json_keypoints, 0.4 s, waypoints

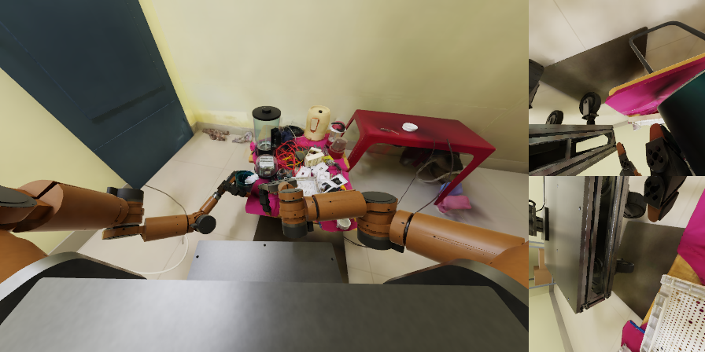R 488 -48 67, -60 1 -80, -67 55 51, 150, tips -94 -46 167, -184 -206 114, -160 -229 107, -37 -90 43, -19 -109 35. L 609 94 61, -28 -89 -36, 90 -12 -41, 52, tips -86 54 162, -120 140 138, -80 145 151, -37 90 42, -18 109 35. Base. Camera 97 -2 737, 67 1 -74, 2 -100 0
{"right": {"points": [559.3, -49.6, 163.7, 544.4, -94.6, 24.5, 430.9, -1.6, 110.4], "thumb": [-94.4, -46.5, 166.7], "index": [-183.9, -206.2, 114.0], "middle": [-160.0, -228.7, 107.2], "ring": [-37.1, -90.3, 43.2], "little": [-18.8, -108.9, 34.7]}, "left": {"points": [642.8, 200.6, 103.5, 641.9, 89.3, 46.1, 576.8, 97.9, 75.6], "thumb": [-85.6, 54.0, 162.1], "index": [-120.2, 140.3, 137.9], "middle": [-79.8, 144.5, 151.3], "ring": [-36.9, 90.3, 41.8], "little": [-18.1, 108.9, 34.9]}, "base": [0.0, 0.0, 0.000]}

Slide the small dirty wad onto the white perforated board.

{"right": {"points": [534.2, -44.4, 164.6, 516.4, -90.0, 25.9, 402.9, -0.5, 115.2], "thumb": [-94.6, -46.6, 166.6], "index": [-183.7, -206.1, 114.4], "middle": [-160.1, -228.6, 106.7], "little": [-18.9, -109.1, 34.5]}, "left": {"points": [642.6, 200.6, 103.5, 640.0, 89.4, 46.9, 578.3, 97.6, 74.9], "thumb": [-85.6, 54.1, 162.1], "index": [-120.2, 140.3, 138.1], "middle": [-79.7, 144.3, 151.3], "ring": [-37.2, 90.8, 42.1], "little": [-18.6, 109.2, 34.1]}}
